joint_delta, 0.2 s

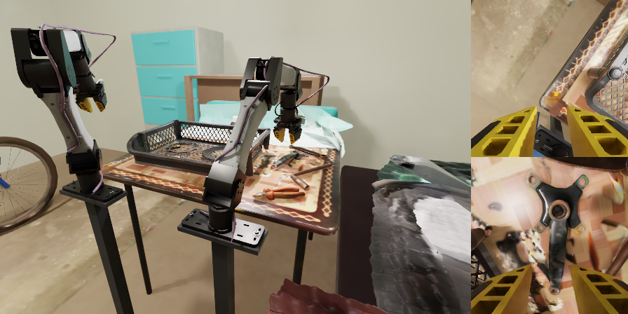R joints -6 135 126 -74 1 12, 485 -282 88, 13 -3 -99, -30 -96 -1, 41. L joints 42 67 73 -75 3 7, 183 385 220, 30 20 -93, 57 -82 1, 31. Camera -414 -449 373, 85 37 -37, 40 -92 -1

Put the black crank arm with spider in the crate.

R495498477527506508501 L500500500500500500501
